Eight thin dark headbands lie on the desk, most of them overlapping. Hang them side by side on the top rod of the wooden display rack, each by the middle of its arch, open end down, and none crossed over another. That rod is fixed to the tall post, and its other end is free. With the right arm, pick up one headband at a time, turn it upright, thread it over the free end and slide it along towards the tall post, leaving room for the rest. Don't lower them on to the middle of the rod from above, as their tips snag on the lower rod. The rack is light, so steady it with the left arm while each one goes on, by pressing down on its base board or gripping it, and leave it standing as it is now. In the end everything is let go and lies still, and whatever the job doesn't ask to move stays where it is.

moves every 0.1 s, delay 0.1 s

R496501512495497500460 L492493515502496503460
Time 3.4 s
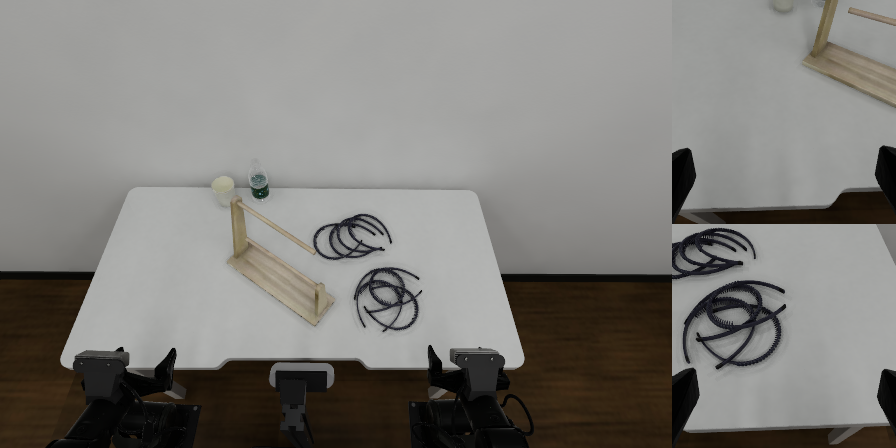C555 R565696305500559580600503498096 L409689302504553585600497498096

R491503523491494500460 L484485529503492505460
R485504539487491500460 L477478550505491510460
R481502550486490499462 L473475564506490513460
R476502562485489498476 L479477577508494515460
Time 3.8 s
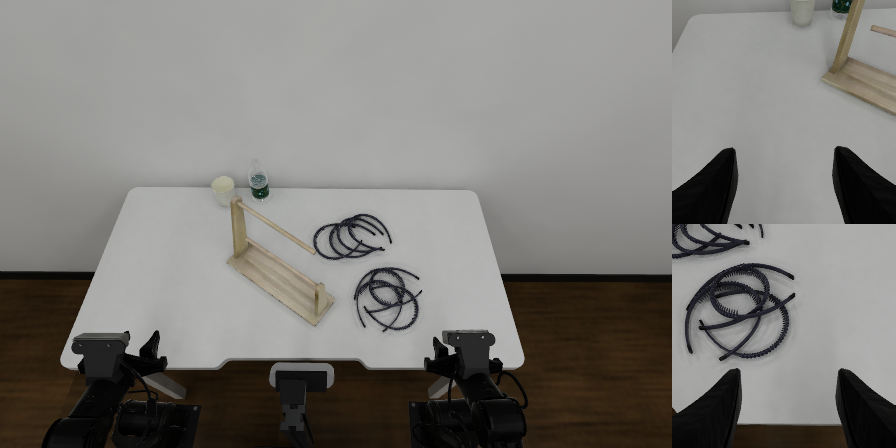C555 R562699312496570571600502503042 L404684311494551586600504504041

R472501569486488497492 L485481584508499516468
R470504572487489496500 L498493586507507514484
R470506573488490494500 L509504586505512513500
R468510573488491493500 L521517581503518508500
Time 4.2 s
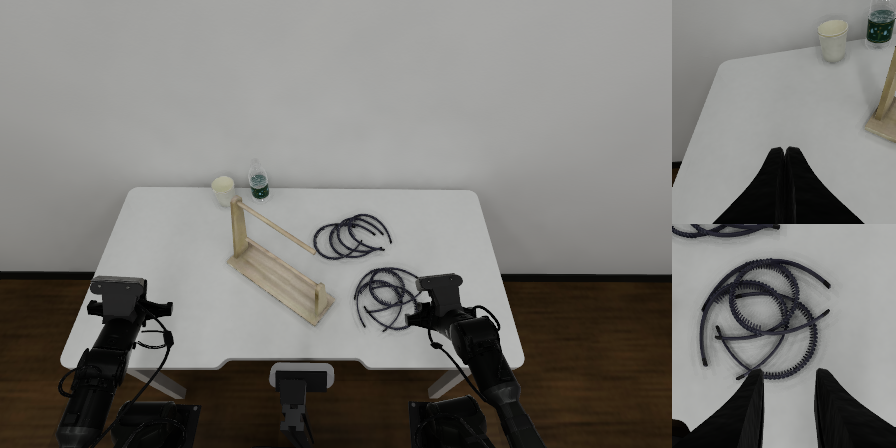C555 R553701332490583554599502515026 L400681338486545588598521504000

R468512572488493493500 L530527576502522505500
R468514571489494493500 L539538565500524499500
R469514570490495493500 L543546557498525496500
R470514569491496492500 L548553545496526492500
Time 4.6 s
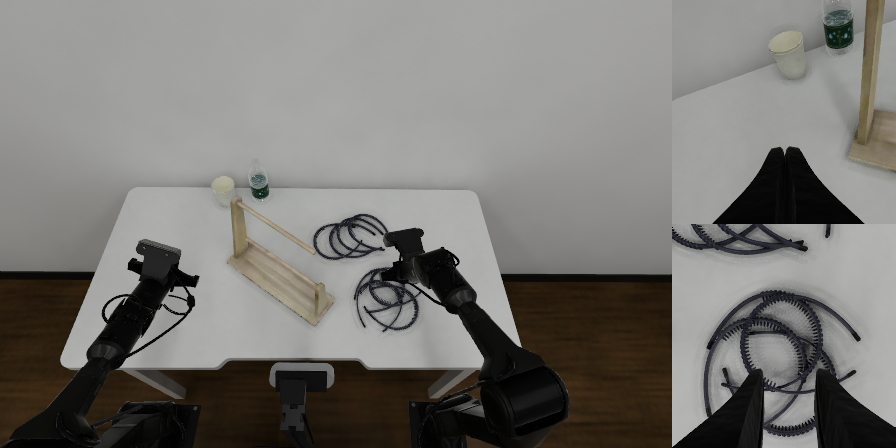C555 R542706356493591540597497524026 L410693363505547588594526480000

R470514568493496492500 L550557537495525489500
R470514568496496492500 L551561527494523485500
R470514568499496492500 L551563521494521484500
R471516564501496493500 L545559516495517485500
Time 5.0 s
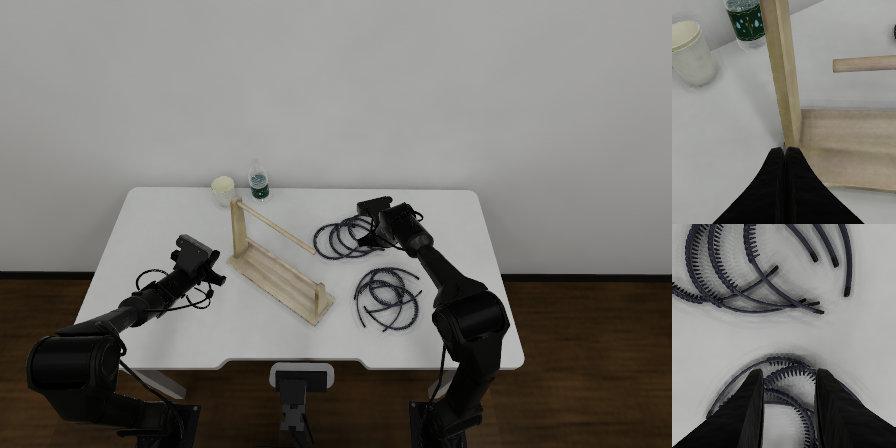C555 R532712380498595532595492529026 L426716374535551579588512453000

R472517560502496493500 L540554513496514488500
R477520548502497494500 L529542512499509493500
R482522537501497494500 L520533512500504496500
R491515521501498495500 L511518510
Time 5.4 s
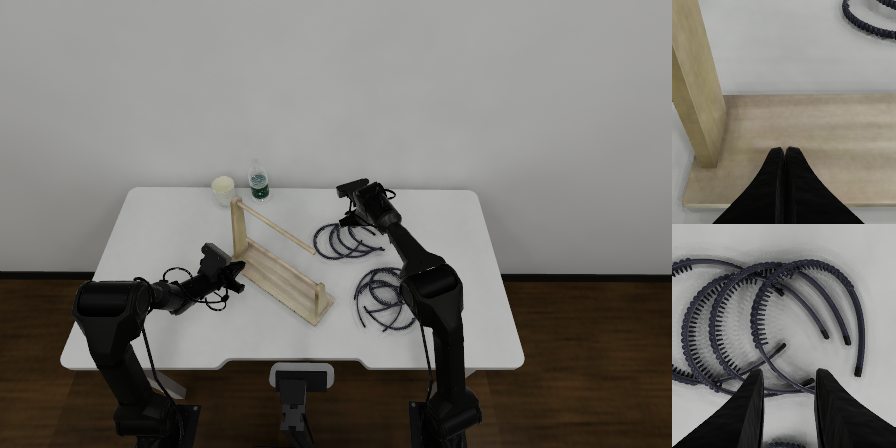C555 R523720399502594534594486532026 L438735378551551569581498441000

R497506509500498497500 L506507507
R500499503 L503501505
R500495502 L502499504
R501497501 L502500504
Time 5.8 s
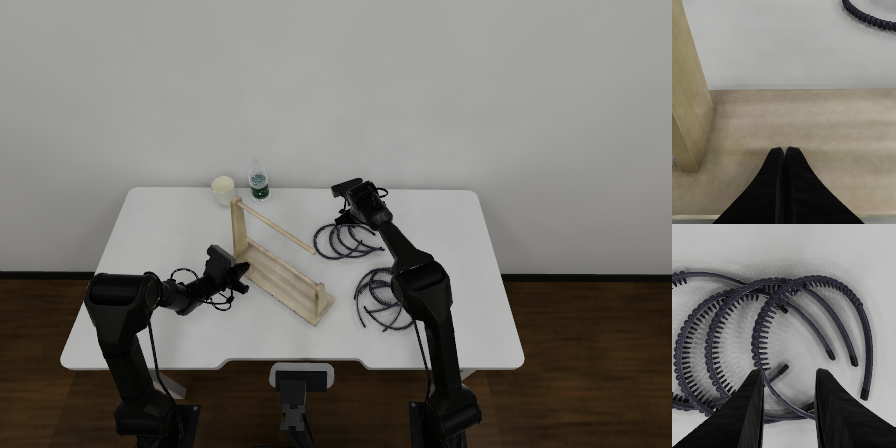C555 R521723403504594533593484533026 L439738379552551569581498441000

R501498501 L502500504
L502500503
hold
hold
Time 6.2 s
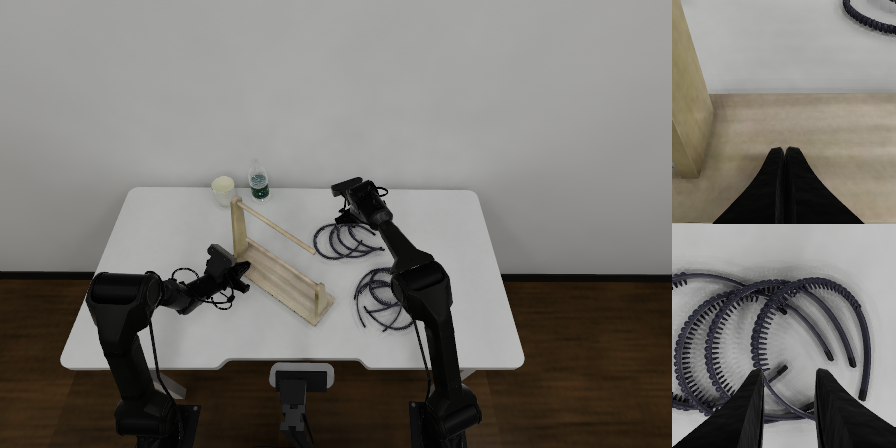C555 R521723403504594534593484534026 L440738380552550569581498441000

hold
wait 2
L497505500
L496510500
L494513501
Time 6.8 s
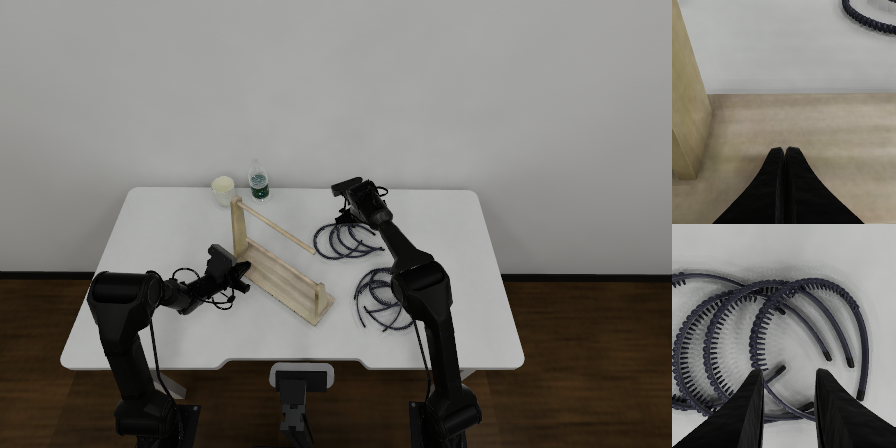C555 R521722403505594534593483534026 L440739380553550569580498441000

L493513501
L492512502
L493511502
L494511502
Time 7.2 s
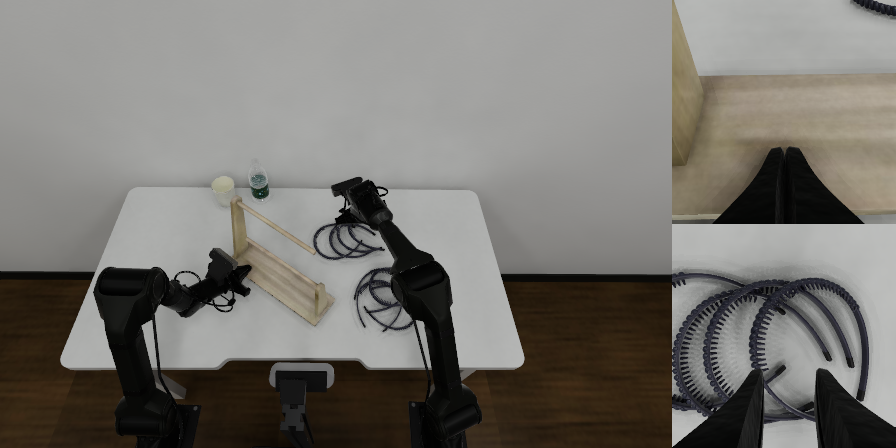C555 R521722403505594534593483534026 L440743380553550569580497440000

L495512501
L494512499
L494513498
L494514496496499502500
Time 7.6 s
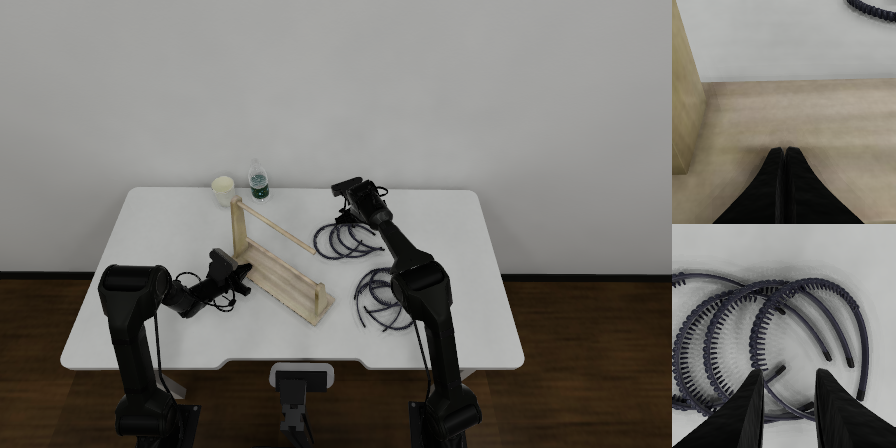C555 R521722403505594534593483534026 L440743381554546570580499439000

L493514496496499502500
L493515495495499502500
L493515495495499502500
L493515494495499502500
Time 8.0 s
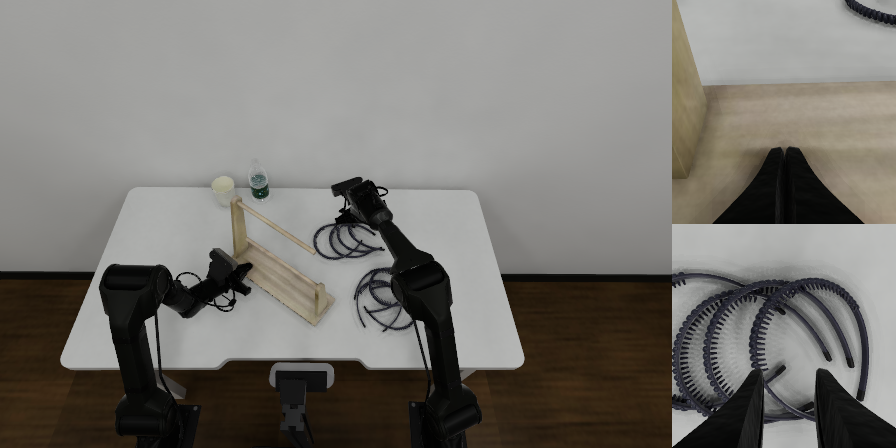C555 R521722403505594534593483534026 L440743382555544571579499439000

L493515494495499503500
L493516494495499503500
L493516494495499503500
L493515494494499503500
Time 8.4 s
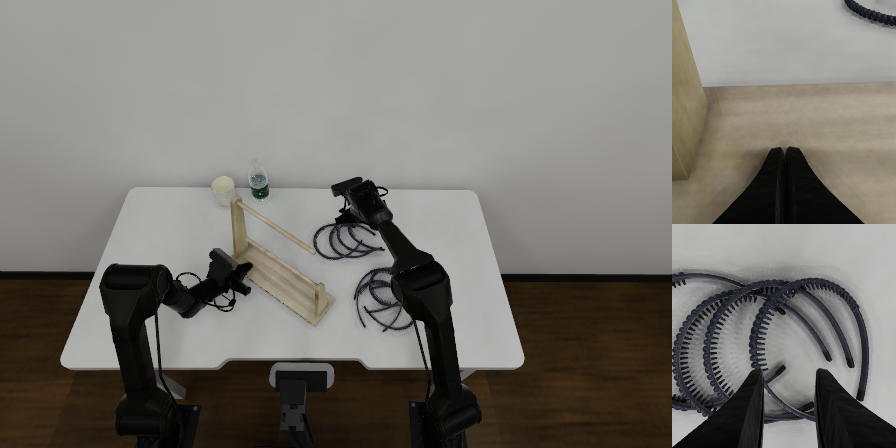C555 R521722403505594534593483534026 L440743382555544571579499439000

L493515494494498503500
L493516494494498503500
R492514501501501500500 L494516494494499502500
R484528502 L494514494495499502500
R483538504 L494514494495498502500
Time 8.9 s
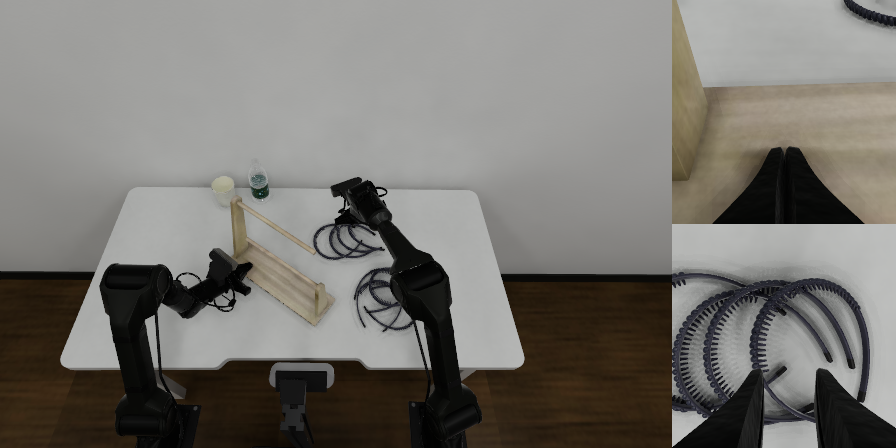C555 R521724403505594534592483534026 L440743382555543571579499439000

R487543505501501500500 L494514494494499502500
R494539506 L494514494494499503500
R498532506 L494514494494498503500
R500523505 L494514494494499503500
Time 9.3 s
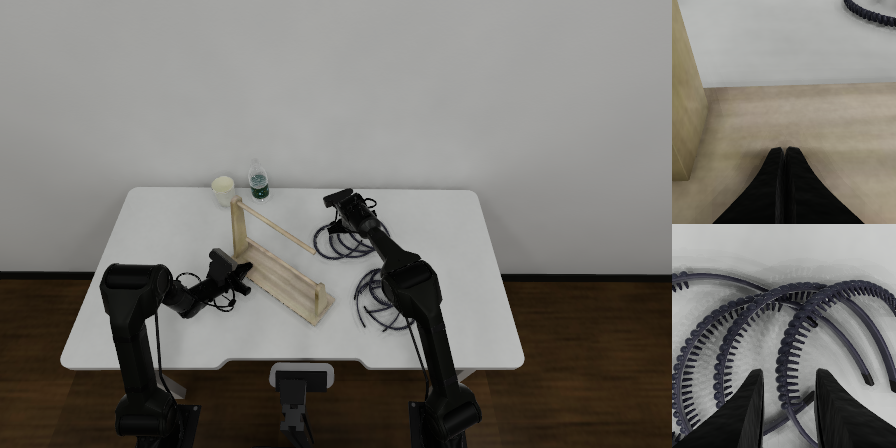C555 R517736404506594535592482534026 L440743382555543571579499439000

R501518504 L494514494494499502500
R501511503 L494514494494498502500
R502506502 L494514494495499503500
R503504501 L494514494495499503500
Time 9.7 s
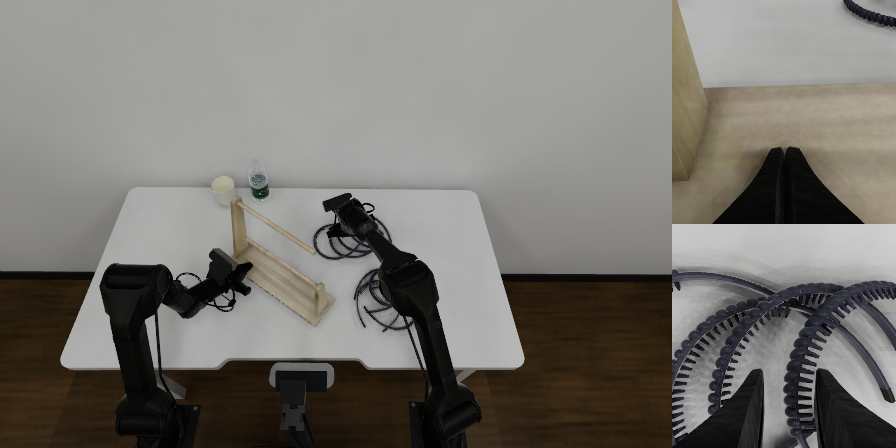C555 R516742405506593535592482534026 L440743382555543571579499439000

R502502501 L494514494494498502500
R503502501 L494514494494498502500
R503502501 L494514494494499503500
R502502501 L494514494494499503500
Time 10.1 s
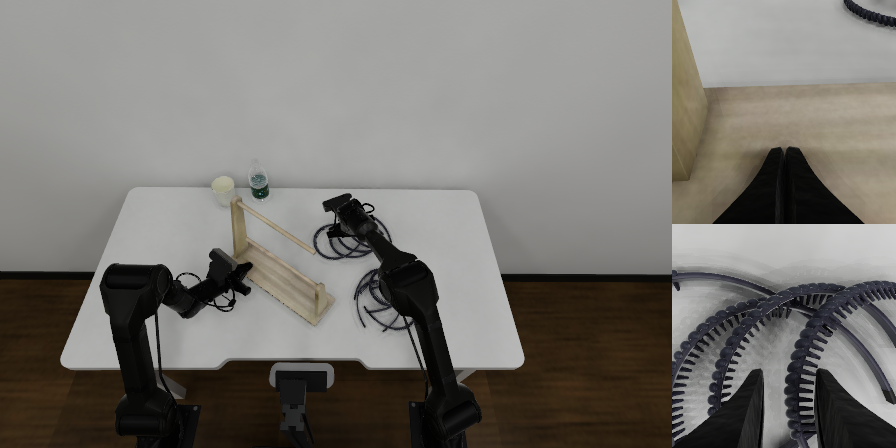C555 R516742405505593535592482534026 L440743382555543571579499439000

R502501500 L494514494494498502500
L494514494494498502500
L494514494494499503500
L494514494494499503500
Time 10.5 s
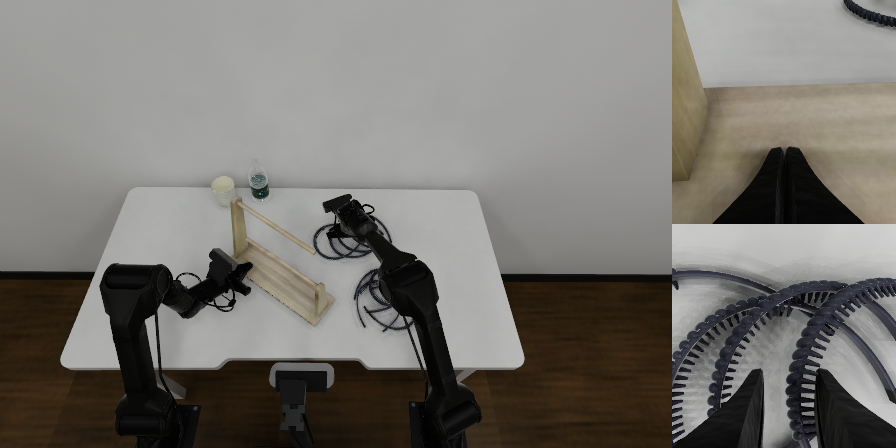C555 R516743405505593535592482534026 L440743382555543571579499439000

L494514494494499503500
L494514494494498503500
R500499501501500500475 L494514494494498503500
R499499501501500500475 L494514494494499503500
R499499500500500500490 L494514494494499502500
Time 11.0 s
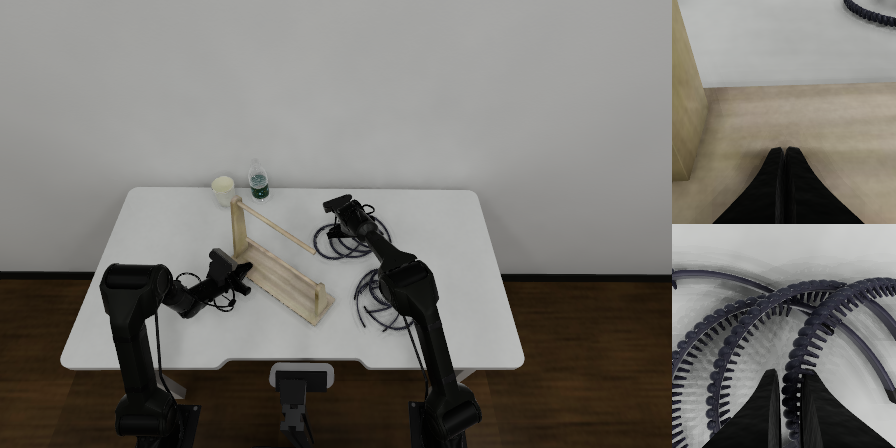C555 R516743405506593535593482533010 L440743382555543571579499439000

R499499500500500500493 L494513494494498502500
R499499500500500500493 L494513494494498503500
R499499500500500500493 L494513494495499503500
R500490500 L494514494494499503500
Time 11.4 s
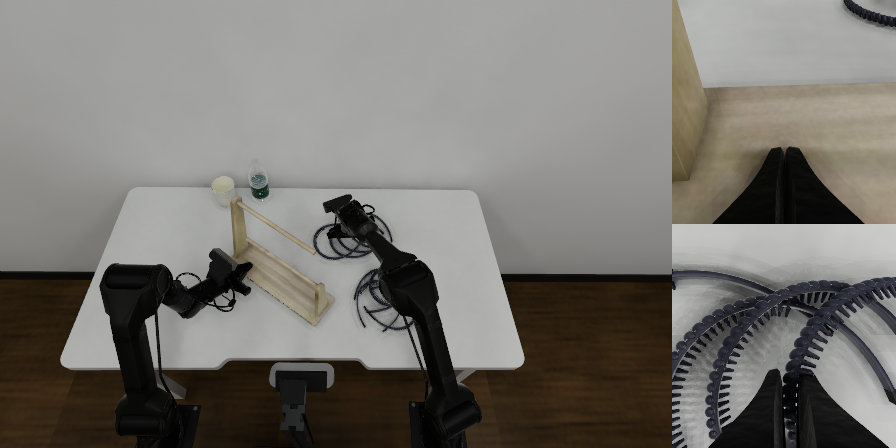C555 R516743405506593536593482533008 L440743382555543571579499439000

R500483500 L494514494494498502500
R500471496500500503493 L494513494494498502500
R499460493501499505493 L494514494494499503500
R497454482501498512493 L494514494494499503500
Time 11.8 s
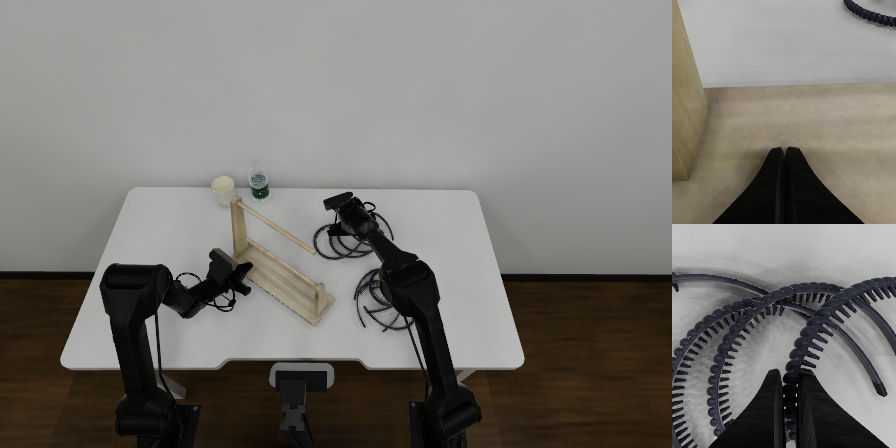C555 R517740405506593535593482533008 L440743382555543571579499439000

R498454471501498518493 L494513494495499503500
R497456458504499524493 L494514494494499503500
R495456452508501527493 L494514494494498502500
R492455448514503529493 L494513494494498502500
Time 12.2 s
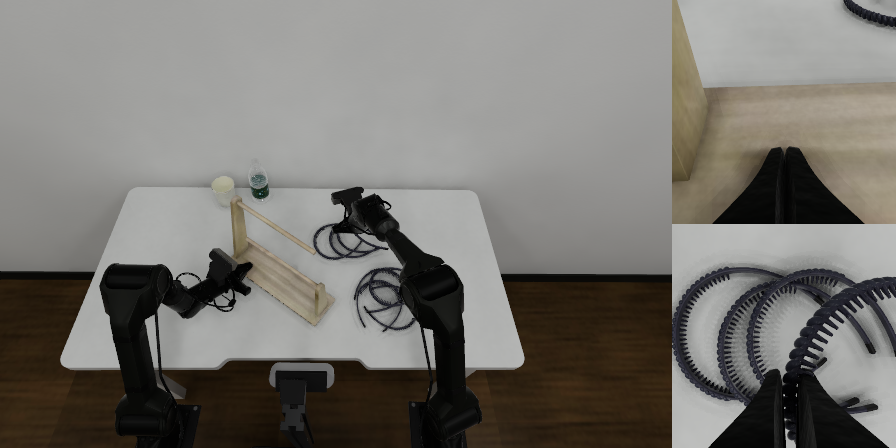C555 R516722395487592538594500533008 L440743382555543571579499439000

R490455447518504529493 L494513494494499503500
R487455449523505527493 L494513494494499503500
R484456450527506525493 L494513494494499503500
R478454450529508524494 L494513494495499503500
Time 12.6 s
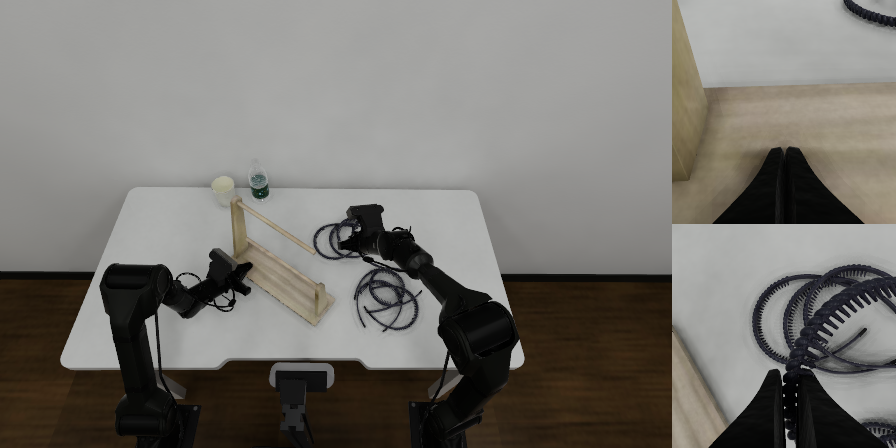C555 R514709379466578553593521530008 L440743382555543571579499439000

R475452449530509524494 L494513494495499503500
R473453452526510522494 L494513494494499503500
R475456455522512520494 L494513494494498502500
R476459460517513517494 L494513494494498502500
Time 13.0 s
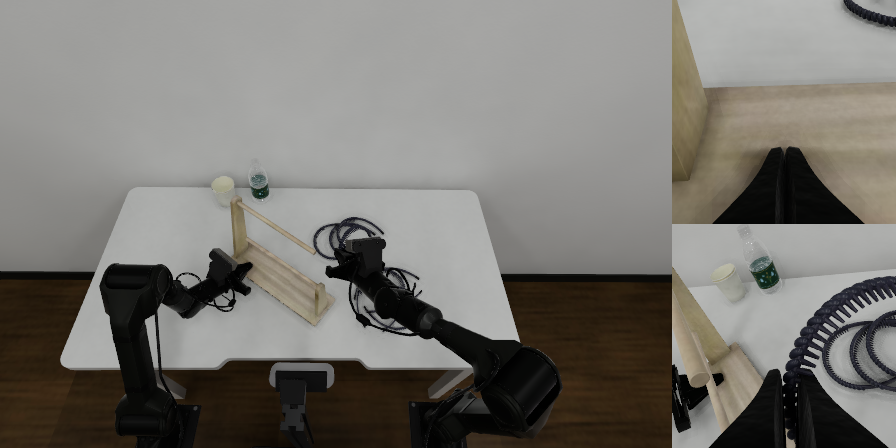C555 R502692360453542578587538533008 L440743382555543571579499439000

R474461462515513514494 L494513494494499503500
R472467470511512510494 L494513494495499503500
R470472477509511507494 L494512494495499503500
R469485491505508503494 L494512494494499503500
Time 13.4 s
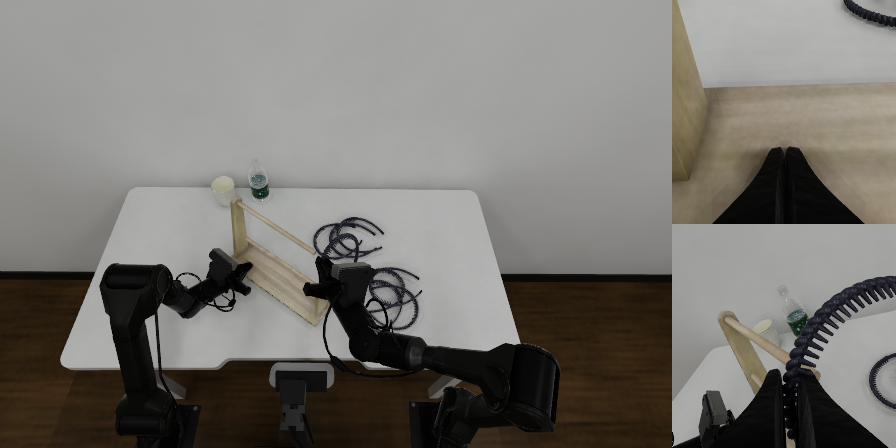C555 R492679349456522587583547530008 L440743382555543571579499439000

R469495501503505501494 L494512494494498502500
R480501503501503499494 L494512494494498502500
R490503502 L494512494495499503500
R496502500 L494512494495499503500
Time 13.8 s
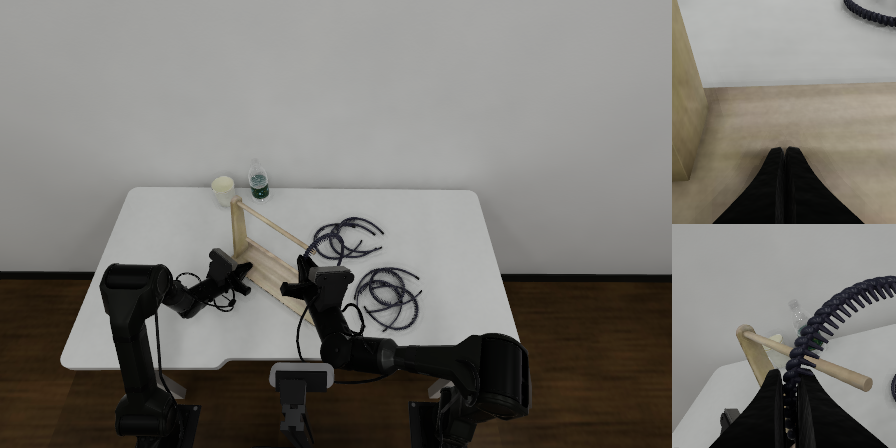C555 R483675348462516591583548526008 L440743382555543571579499439000

R497501500 L494512494494499503500
R497501499 L494512494494498502500
R497502499 L494512494494498503500
R498502499 L494512494495499503500
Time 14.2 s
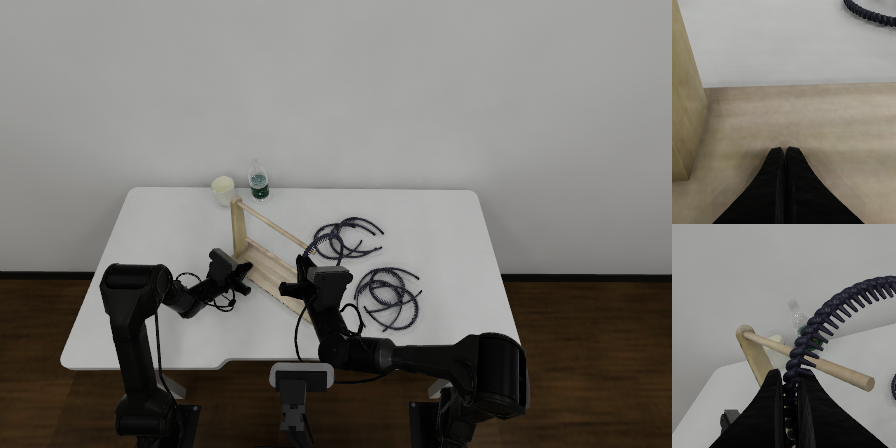C555 R482675348463516591584549526008 L440743382555543571579499439000

L494512494495499503500
L494512494494499503500
L494512494494498502500
L494512494494498502500
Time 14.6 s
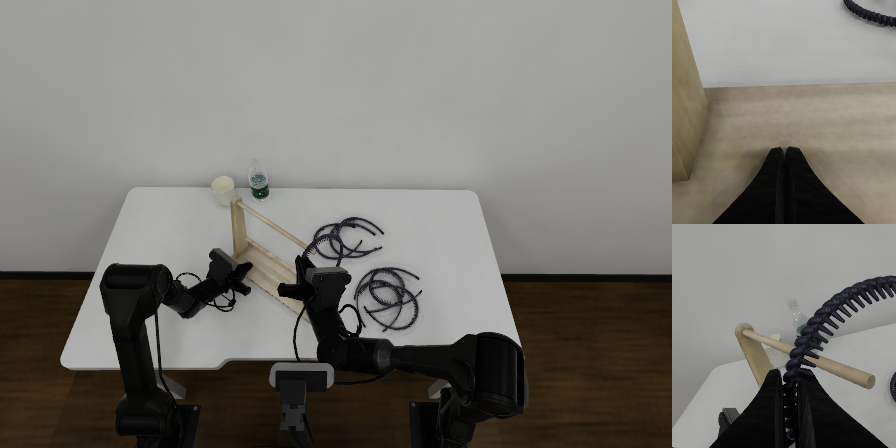C555 R482676348463516591584547526008 L440743382555543571579499439000

R494503504502499500494 L494511494494499503500
R487507508503498500494 L494511494495499503500
R482512512504498500494 L494512494494499503500
R480514514504498501494 L494511494495499503500
R481517514502498502494 L494511494495498503500
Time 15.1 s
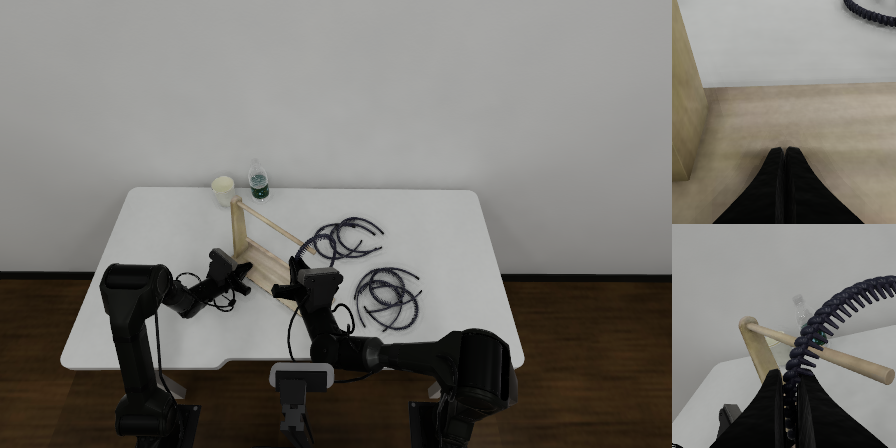C555 R477680350461515591584545529008 L440743382555543571579499439000

R482518513 L494511494495499503500
R482522514500498503494 L494511494494499502500
R481525515499498503494 L494511494494498502500
R473519523 L494511494494498503500
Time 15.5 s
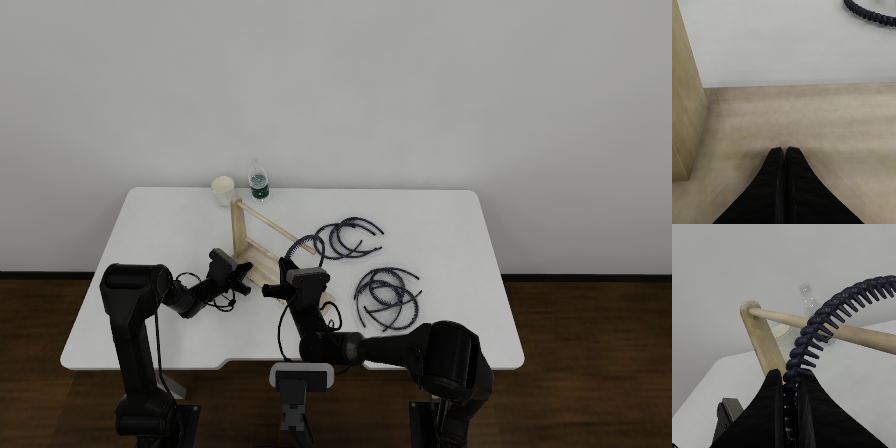C555 R471688353459514590583546530008 L440743382555543571579499439000

R465511529501498501494 L494511494495499503500
R459503533 L494512494495499503500
R456500534 L494511494495499503500
R455498534 L494512494494498502500
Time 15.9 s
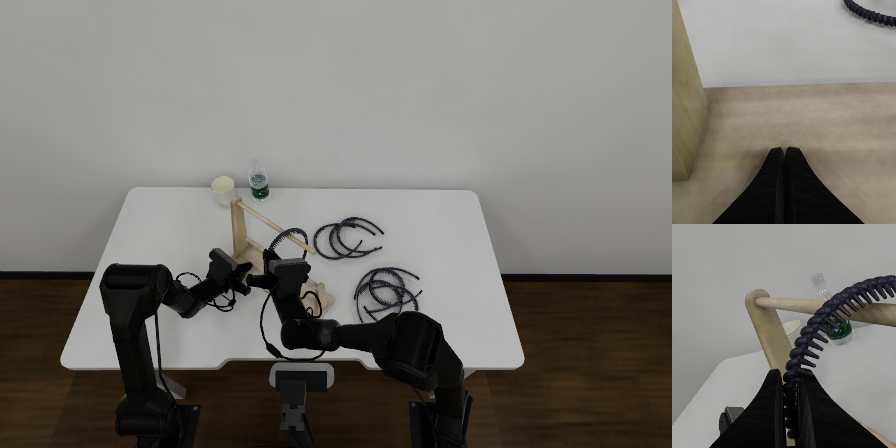C555 R458692363458513590582547531008 L440743382555543571579499439000

R456498533501498500494 L494511494495498502500
R460499532 L494511494495499503500
R463500531501498501494 L494511494495499503500
R467501528500498503494 L494511494495499502500
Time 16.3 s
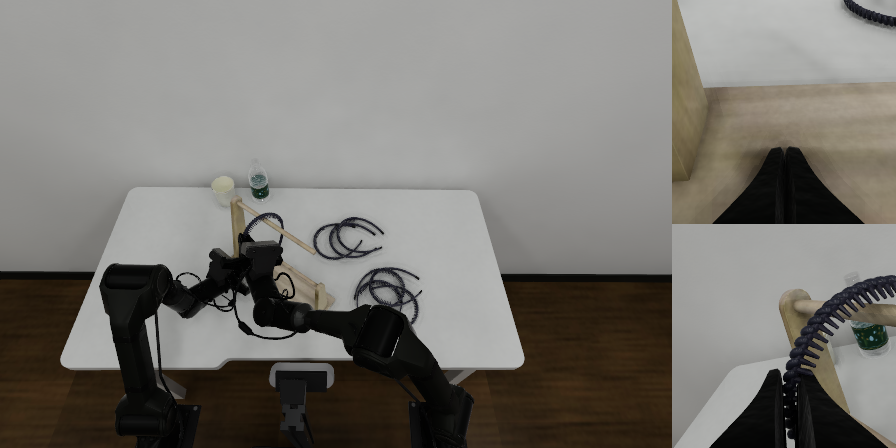C555 R442692373456511589581547534008 L440743382555543571579499439000

R471501525500498504494 L494511494495499502500
R479503523502496504494 L494511494495499503500
R485505523504495504494 L494511494495499503500
R492507519505495503494 L494511494495499503500
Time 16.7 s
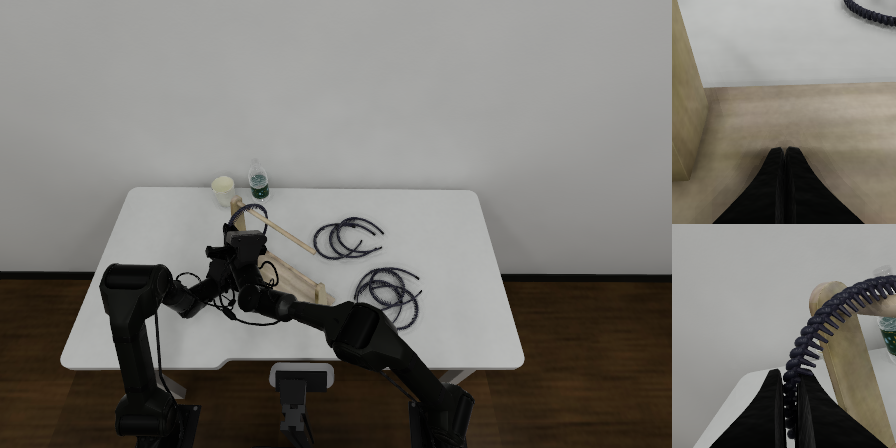C555 R433693381454507588579550537008 L440743382555543571579499439000

R497507515505495502494 L494511494495499502500
R499504509502497501494 L494511494495499502500
R500503505 L494511494495499503500
R500502502 L494511494495499503500
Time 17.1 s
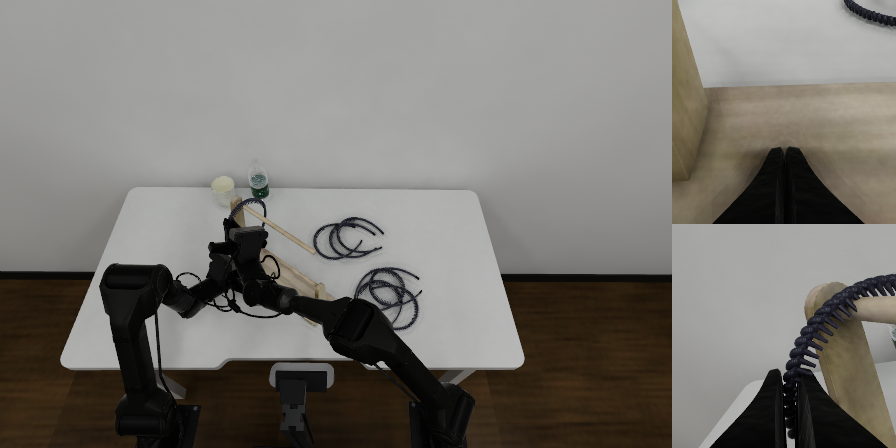C555 R432695385451502587576549542008 L440743382555543571579499439000

R500502502 L494511494495499503500
R500502502 L494511494495499502500
R500502502 L495511494495499502500
R500502501 L494510494495499503500
R500502501 L494511494495499503500
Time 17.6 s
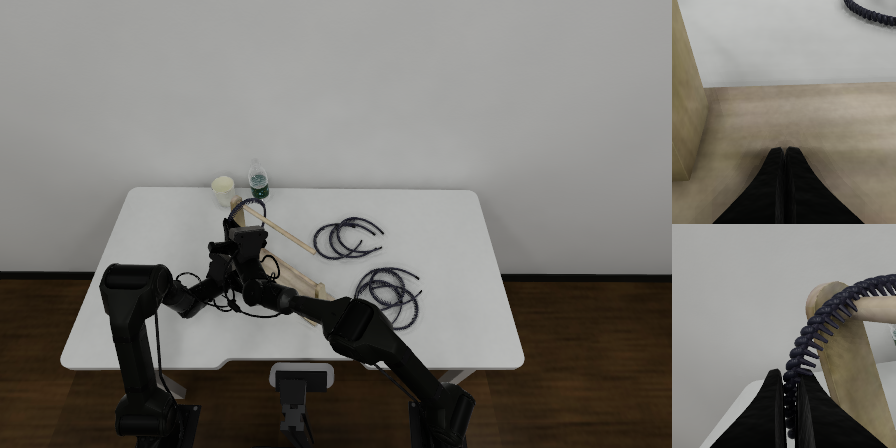C555 R431695385451502587576549542008 L440743382555543571579499439000

R500502500 L494511494495499502500
L495510494495499502500
R500502500 L495510494495499502500
L495511494495499502500
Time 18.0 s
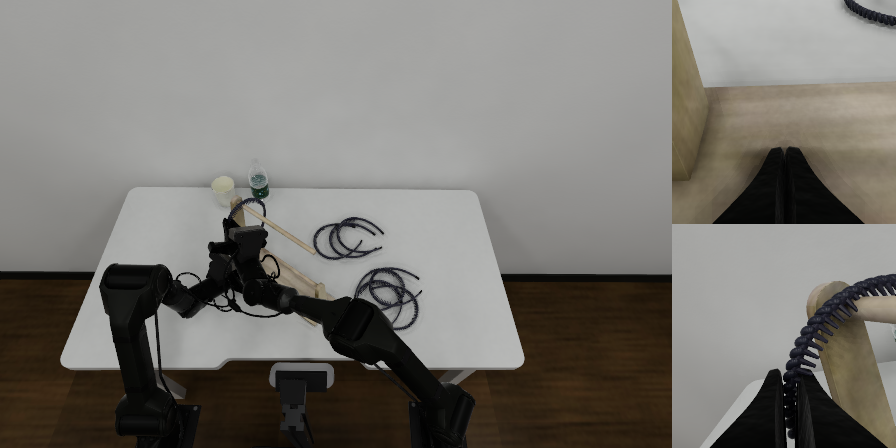C555 R431695385450502587576549542008 L440743382555544571579499439000

L495511494495499502500
L495510494495499502500
L495511494495499502500
L495511494495499502500
L495511494495499502500
L495511494495499502500
R500501500500500500522 L495511494495499502500
R500501500500500500522 L495511494495499502500
R500500500501500500515 L495510494495499502500
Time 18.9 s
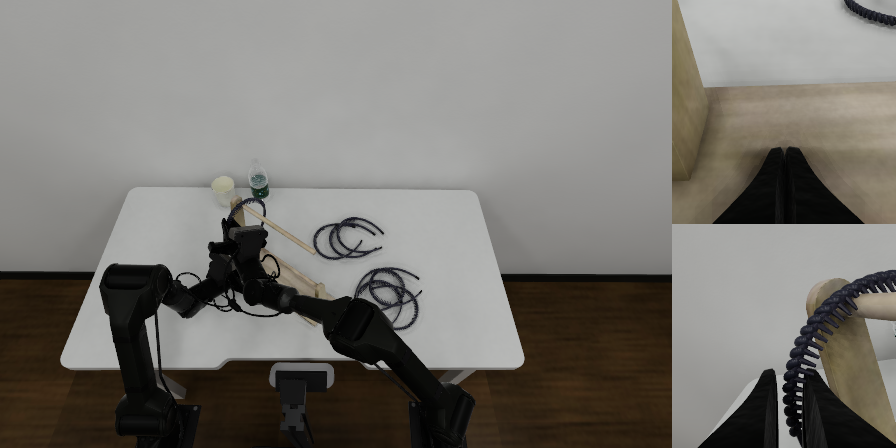C555 R431696385449503586575550542020 L440743382555544571579499439000

R502496501 L494511494495499502500
R506496497 L495510494495499502500
R509497492 L495510494495499502500
R514495486501501500500 L494510494495499502500
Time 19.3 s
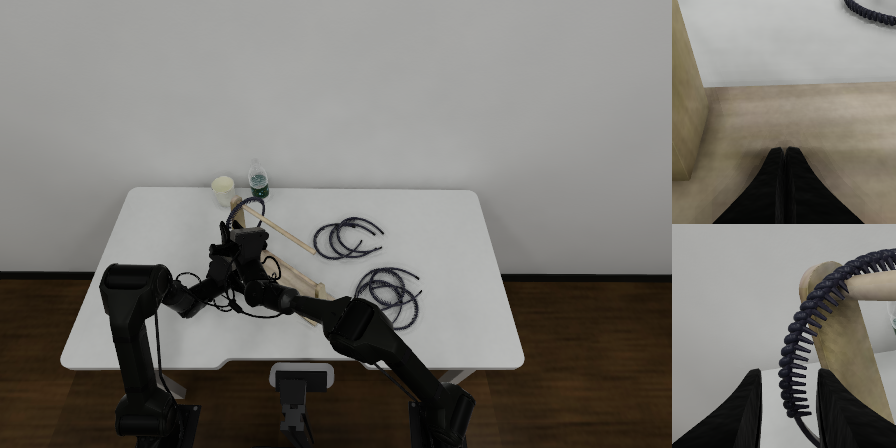C555 R432698385449505586576550542028 L440743382555544571579499439000

R516489482 L495510494495499502500
R518485471501498500500 L495510494495499502500
R519484462501496498500 L495510494495499502500
R523485452499494495500 L495510494495499502500
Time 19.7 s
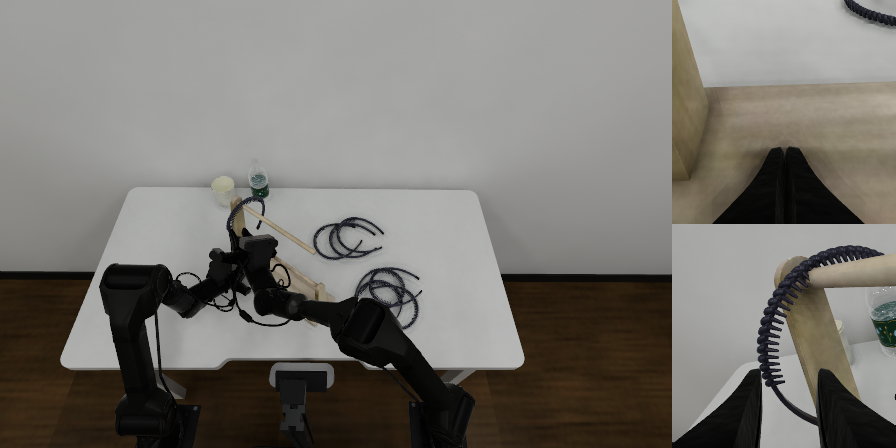C555 R439699379450508586577548541028 L440743382555544571579499439000

R525486447498493493500 L495510494495499502500
R532488444496491490500 L495510494495499502500
R538491443495489488500 L495510494495499502500
R546496448493487486500 L495510494495499502500
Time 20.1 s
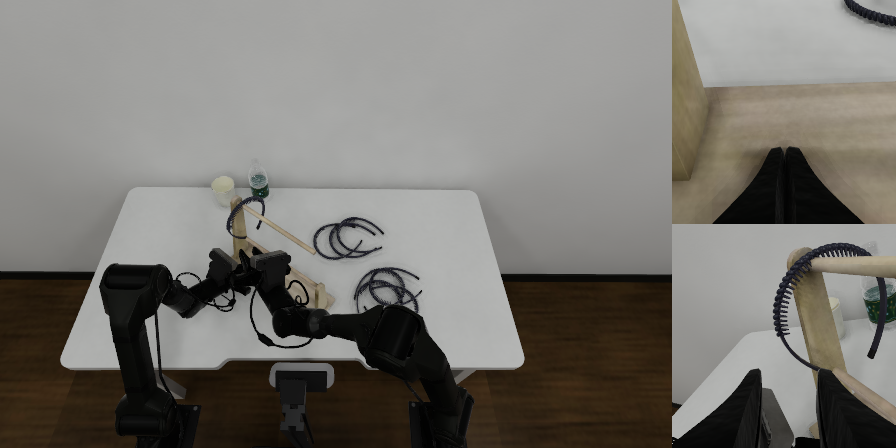C555 R449697361444517581578543545028 L440743382555544571579499439000

R551499453493487486500 L495510494495499502500
R558500465493487486500 L495510494495499502500
R563499475493487486500 L494510494495499502500
R567500491494489484500 L495510494495499502500
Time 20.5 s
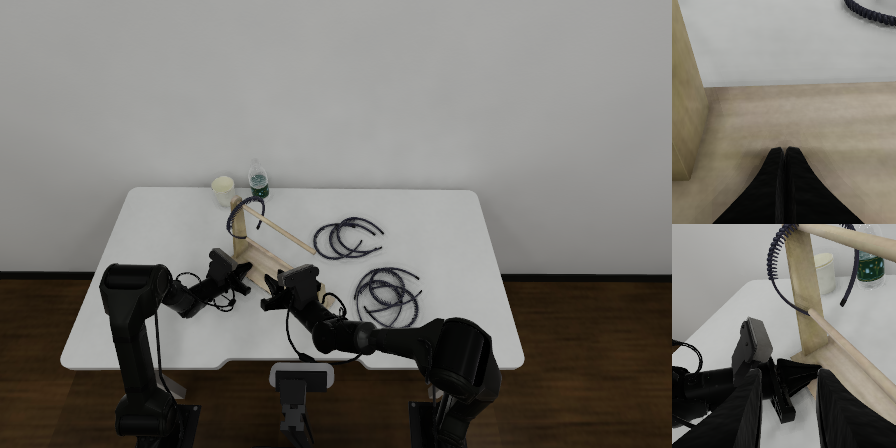C555 R468697346437535569577536552028 L440743382555544571579499439000

R568501500496490482500 L495510494495499502500
R565506513497491476500 L495510494495499502500
R562509521498492472500 L494510494495499502500
R553514534499492469500 L495510494495499502500
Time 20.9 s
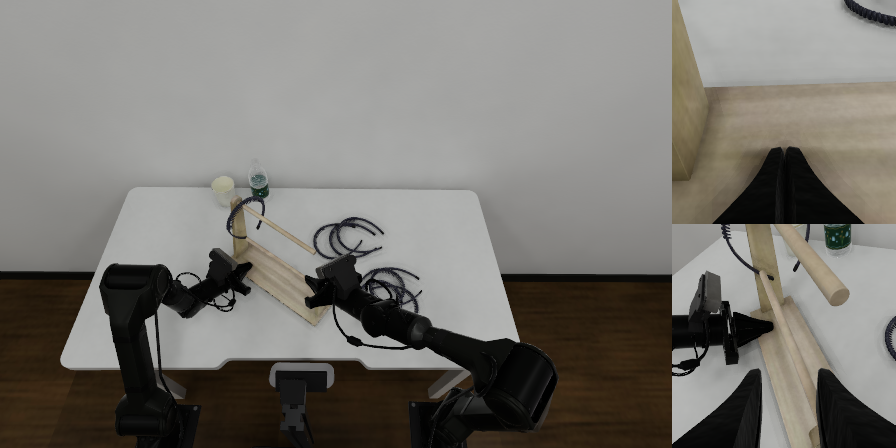C555 R492699347440553560578523558028 L440743382555544571579499439000

R544513546501491467500 L495510494495499502500
R533515557501489467500 L495510494495499502500
R527521563499489467500 L495510494495499502500
R521525564497490469500 L495510494495499502500
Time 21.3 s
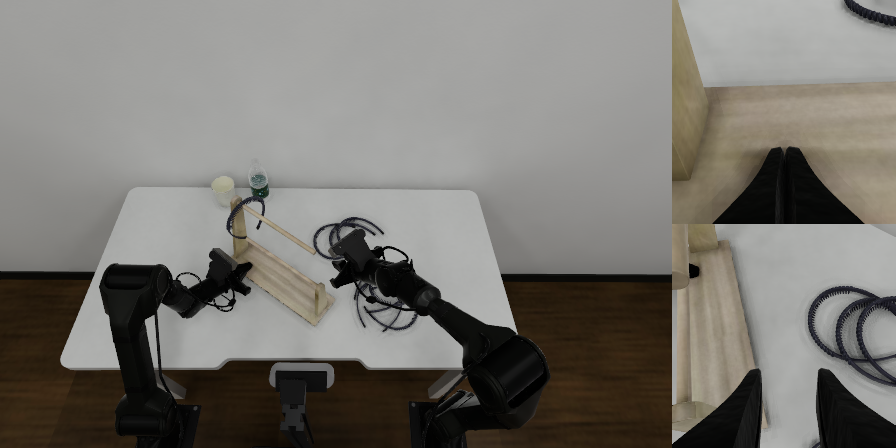C555 R507705362457573553576497565028 L440743382555544571579499439000

R517526563495491471500 L495510494495499503500
R514526559494494473500 L495510494495499502500
R513526555494496475500 L495510494495499502500
R511528544494499479500 L495510494495499502500
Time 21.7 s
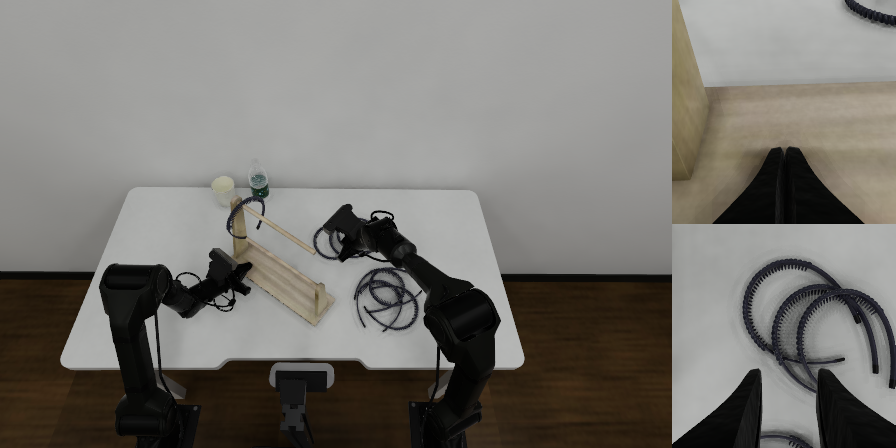C555 R514715383479587545564478573028 L440743382555544571579499439000

R509529535494502483500 L495510494495499502500
R505518521496502490500 L495510494495499502500
R502506510499502496500 L495510494495499502500
R499497505 L495510494495499502500
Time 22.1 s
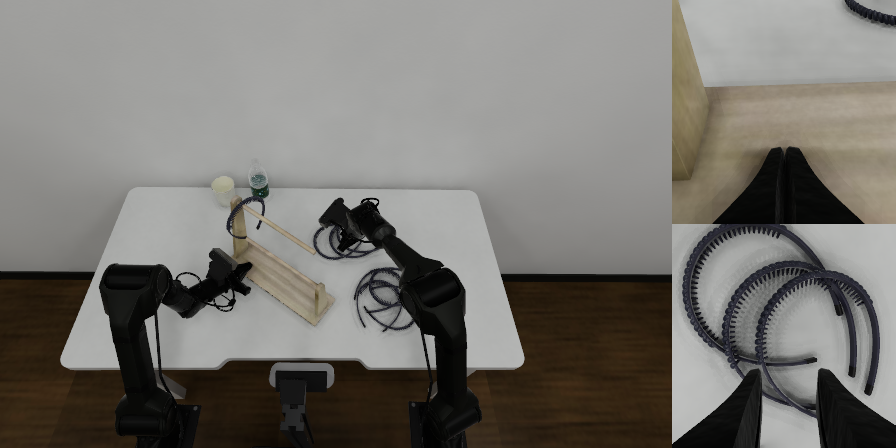C555 R518725392495592538559472575028 L440743382555544571579499439000

R498494504 L495510494495499502500
R498494504 L495510494495499502500
R498494504 L495510494495499502500
R498495503 L495510494495499502500
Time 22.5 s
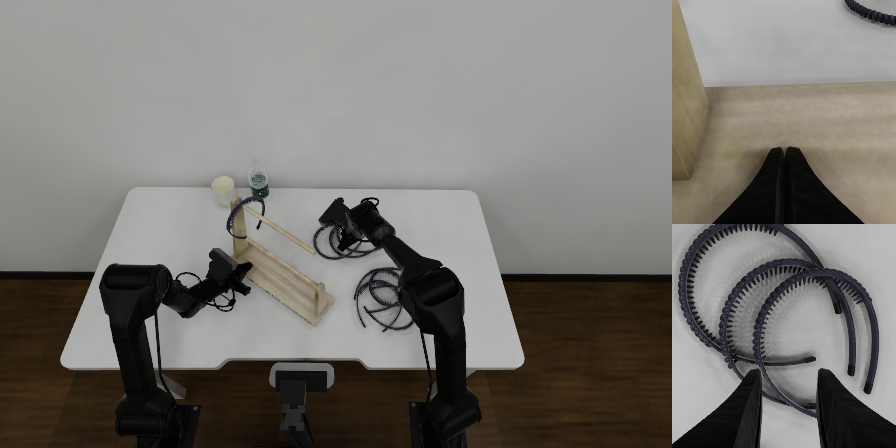C555 R518725393496592538560472575028 L440743382555544571579499439000

R499497502 L495510494495499502500
L495510494495499502500
L495510494495499502500
L495510494495499502500
L495510494495499502500
R493514500500503500500 L495510494495499502500
R486529501500506500500 L495510494495499502500
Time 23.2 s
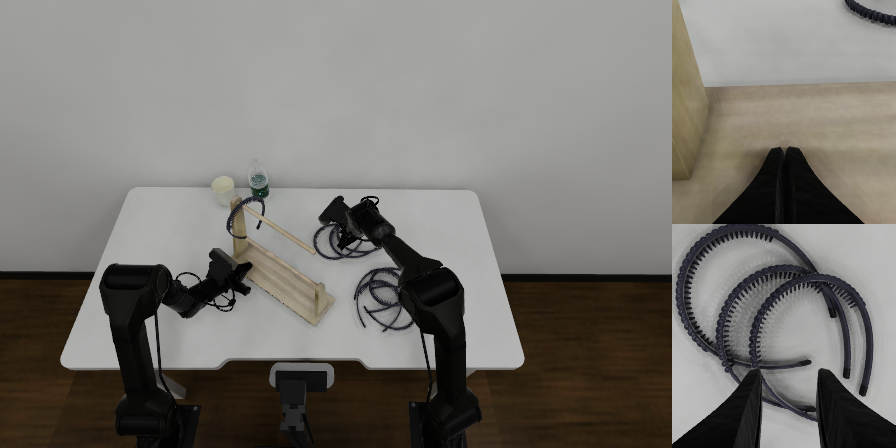C555 R518724393496592539560471574028 L440743382555544571579499439000

R485539503500507500500 L495510494495499502500
R485543504500505500500 L495510494495499502500
R490537504500503500500 L495510494495499502500
R493531505 L495510494495499502500
